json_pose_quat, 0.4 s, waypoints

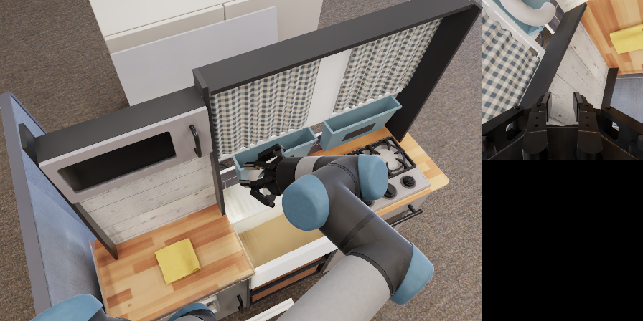R 387 -189 329, 63 48 -60, -75 58 -32, 28. Camera 14 -7 1034, 50 -22 -84, -41 -91 -1
{"arm": {"position": [0.387, -0.189, 0.329], "rotation": [0.441, -0.456, 0.771, 0.053], "gripper": 0.028}}

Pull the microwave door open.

{"arm": {"position": [0.413, -0.129, 0.409], "rotation": [0.461, -0.333, 0.800, 0.193]}}
